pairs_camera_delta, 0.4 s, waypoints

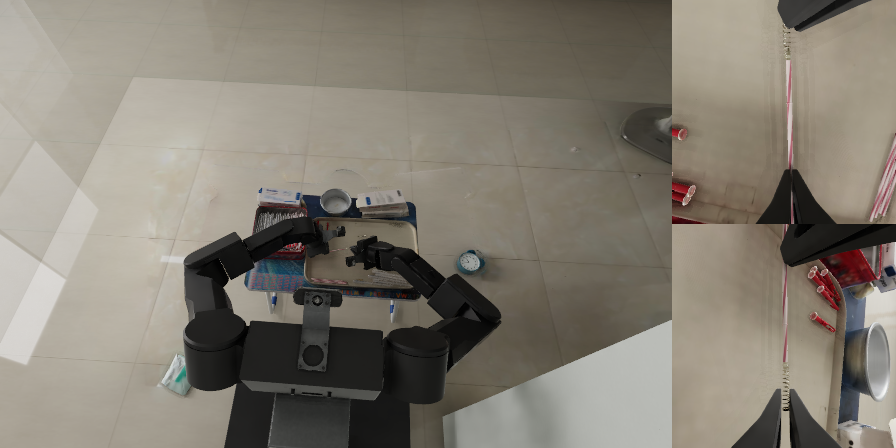R 61 84 1354, -61 -12 78, -13 -96 -25, 5. L -40 92 1345, 32 44 84, 18 84 -51, 1. Camera 1248, 1 -52 -85

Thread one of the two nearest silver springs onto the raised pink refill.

R: position x=-11 y=+3 z=-2 rotation rx=-0.2 ry=-0.1 rz=+0.1 grip=-5 | L: position x=+3 y=+0 z=-1 rotation rx=+0.0 ry=+0.2 rz=-0.1 grip=-1
